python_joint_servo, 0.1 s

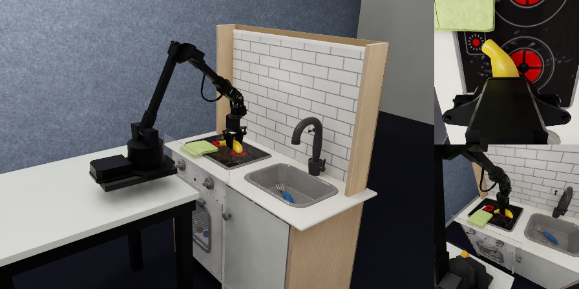R joints 8 29 11 4 52 -87, 352 56 51, -2 0 -100, 100 3 -2, 32. Camera -399 -985 563, 51 78 -37, 84 -54 0
arm.servo_j([0.138, 0.502, 0.192, 0.067, 0.908, -1.518])
arm.gripper.move(0.032)

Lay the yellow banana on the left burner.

arm.servo_j([0.328, 0.606, 0.000, 0.072, 0.980, -1.349])
arm.gripper.move(0.000)
